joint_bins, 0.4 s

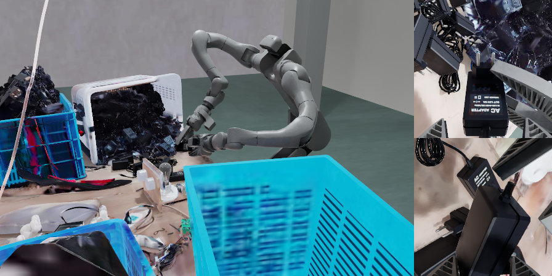R joints 70 -26 -152 -149 47 -61 -37, 486 -74 142, 71 28 -65, 41 58 70, 51. L joints 32 58 29 -101 -119 57 -2, 444 6 153, 17 -91 -39, -20 -42 89, 72. Camera 976 1688 843, -32 -88 -34, -94 34 0

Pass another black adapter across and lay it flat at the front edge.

130 133 127 129 136 132 123 21 124 115 135 130 131 123 136 153
